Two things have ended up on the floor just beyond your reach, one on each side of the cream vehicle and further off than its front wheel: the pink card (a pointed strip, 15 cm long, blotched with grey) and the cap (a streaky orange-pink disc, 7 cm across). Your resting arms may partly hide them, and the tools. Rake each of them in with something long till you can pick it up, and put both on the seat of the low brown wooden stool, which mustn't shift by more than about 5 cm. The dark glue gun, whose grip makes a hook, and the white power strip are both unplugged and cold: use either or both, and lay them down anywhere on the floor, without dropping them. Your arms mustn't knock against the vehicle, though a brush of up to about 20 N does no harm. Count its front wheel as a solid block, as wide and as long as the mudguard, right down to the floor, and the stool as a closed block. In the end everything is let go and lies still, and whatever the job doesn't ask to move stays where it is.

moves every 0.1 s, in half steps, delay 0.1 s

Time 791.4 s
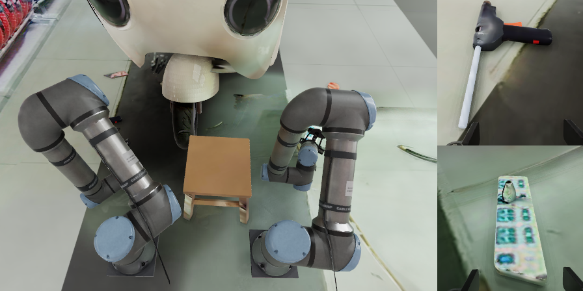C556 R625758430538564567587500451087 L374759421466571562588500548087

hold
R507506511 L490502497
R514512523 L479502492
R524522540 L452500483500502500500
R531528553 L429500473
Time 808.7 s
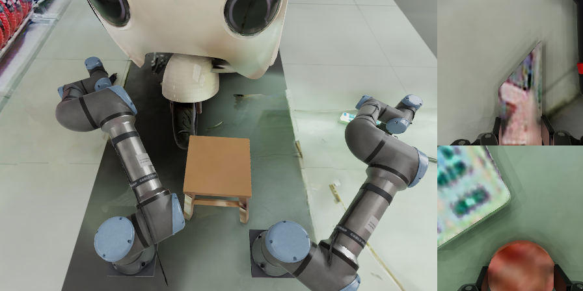C556 R717771439500600499563499423069 L354771492500600500563500578044

hold
hold
hold
hold
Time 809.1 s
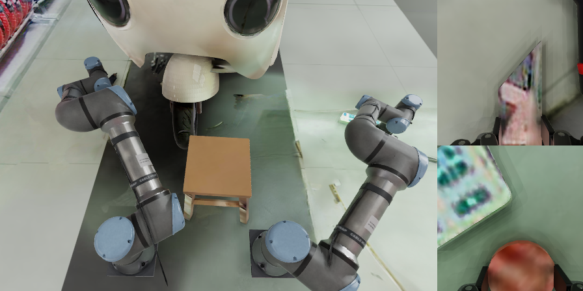C556 R717770439500600499563499423069 L354771492501600500563500578044

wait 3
R500486500 L502488500
R500470500 L502474500
R500430500 L502436498
R500390500 L502400498
R492370497 L508364479
R483360494 L514342462
R461382488 L528338423
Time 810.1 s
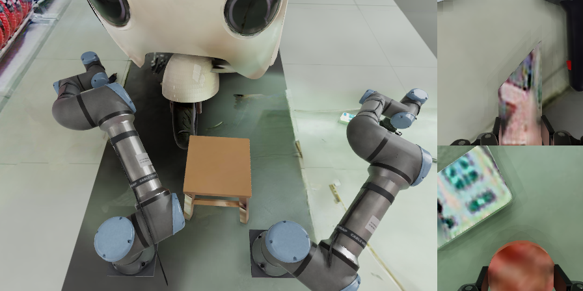C556 R717760440500600499563499423069 L355761491501600500563500578044

R440406482 L539340390
R398418470 L550352358
R365424459 L558360337
R330424449 L563368323
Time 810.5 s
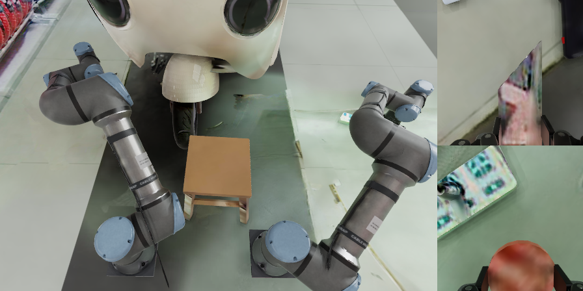C556 R710748438500600499563499423069 L359742480501600499563500578044

R307422439 L566374315
R290422435 L567376310
R282422431 L569378310
R280422430 L571378310
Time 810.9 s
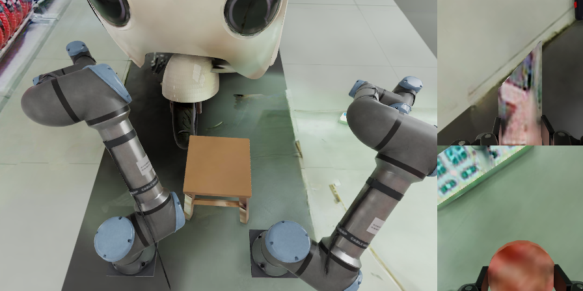C556 R688739432500600499563499423069 L366727459501600499563500578044

R278422428 L571380310
R278422428 L580382311
R278422428 L586386313
R276424428 L596390315
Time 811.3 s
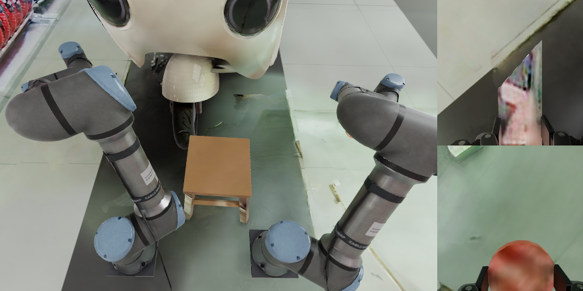C556 R662729424500600499563499423069 L375712436501600500563500578044

R276424428 L606394318
R278424428 L619400323
R278424428 L630406328
R278426428 L642414337
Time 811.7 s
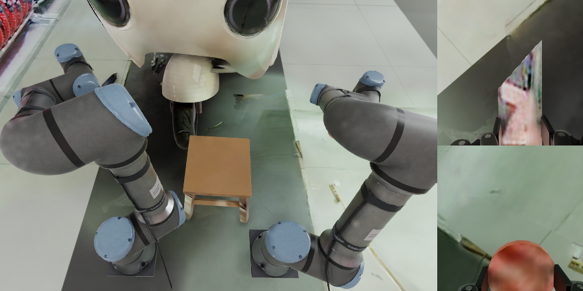C556 R635720416500600499563499423069 L387699415501600500563500578044

R277426426 L655420344
R277426426 L668430354
R277426426 L679436363
R286428429 L688448375
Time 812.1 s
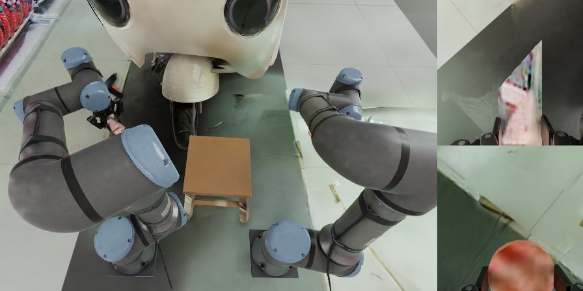C556 R608710408500600500563499423069 L405689396501600500563500578044

R292432430 L697456384
R317440438 L705466395
R340448446 L712474406
R379460458 L716480414
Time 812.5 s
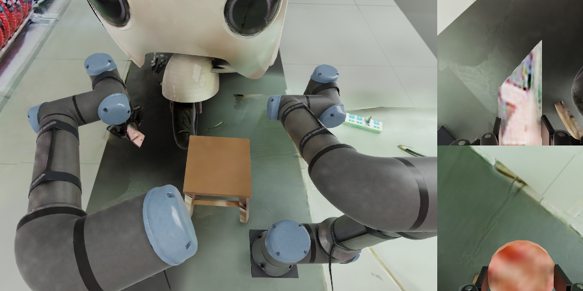C556 R583702400500600500563499423069 L428683382501600500563500578044

R410470467 L719484422
R443480478 L722488426
R466488485 L724488427
R481494490 L724492427
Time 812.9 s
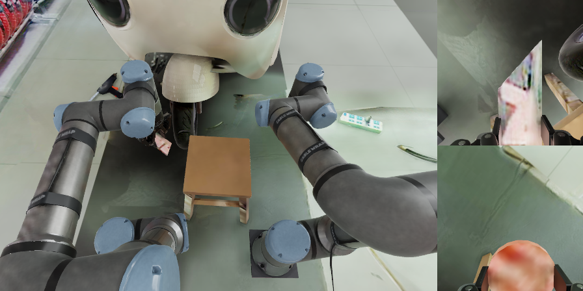C556 R571698396500600500563499423069 L455681373500600500563500578044

R491498493 L722494429
R496500496 L707516435
R498500496 L691538441
L648562453
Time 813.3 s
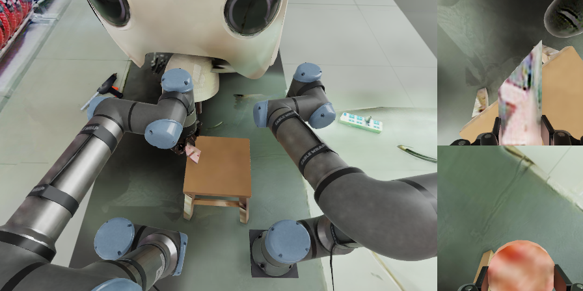C556 R570697396500600500563499423069 L481681365500600499563500578044

L611582465
L570578477
L543570486
L523548492
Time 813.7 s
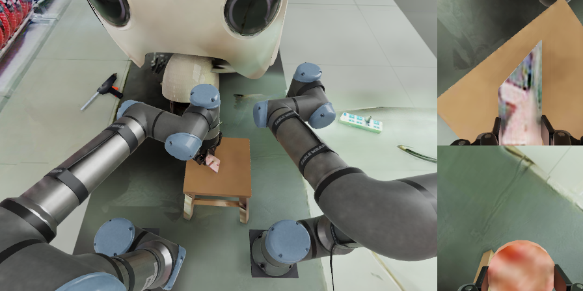C556 R569697396500600500563499423069 L496689361500600500563500578044

L512530495
L506518495
L502510498
L502504498
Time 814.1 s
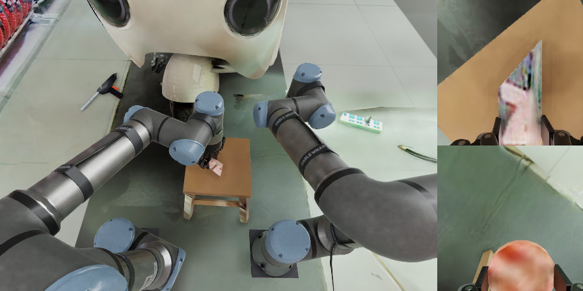C556 R569697395500600500563499423069 L498693360500600500563500578044

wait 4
L500506500
L500516500
L500530500
L500544500
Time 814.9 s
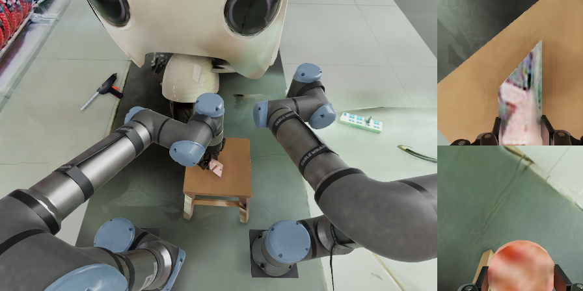C556 R569697395500600499563499423069 L498695360500600500563500578044

L500544500
L498540500
L498528500
L498518500
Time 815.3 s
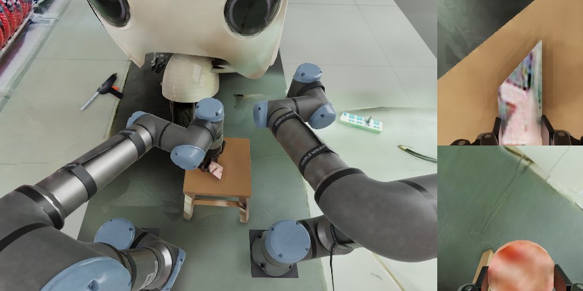C556 R569697395500600499563499423069 L498700360500600500563500578044

L500510500500500502520
L500506500500500502520
L500502500500500502520
L500500500500500500520
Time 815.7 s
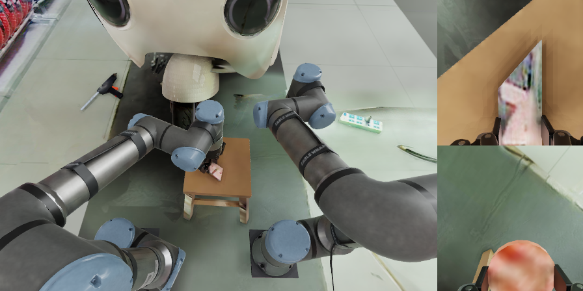C556 R569697395500600499563499423069 L498701360500600500563500578046

L500486500500500500514
L500474500
R490496497 L490442501
R479492494 L482410502
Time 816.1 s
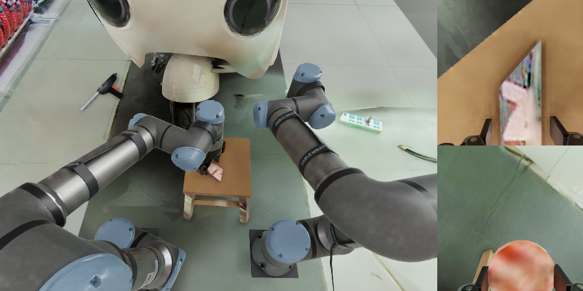C556 R569697395500600499563499423069 L498701360500600500563500578064

R446482483 L450394501
R417472474 L420386502
R377460460 L375398500
R346450451 L341412500
